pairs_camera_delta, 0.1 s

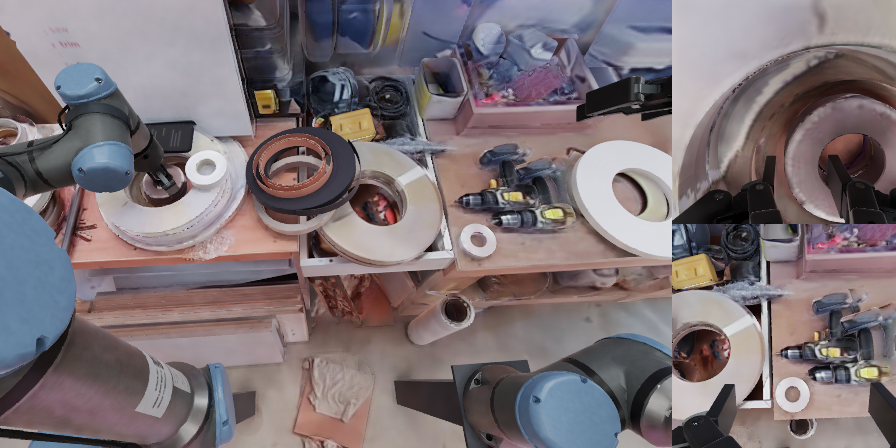R 376 -151 467, -6 -5 100, 100 -3 5, 87. L -391 -87 797, -3 42 91, -70 -66 28, 36. Camera 762, 3 -41 -91

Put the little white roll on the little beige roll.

L: position x=+2 y=-25 z=-53 grip=+12
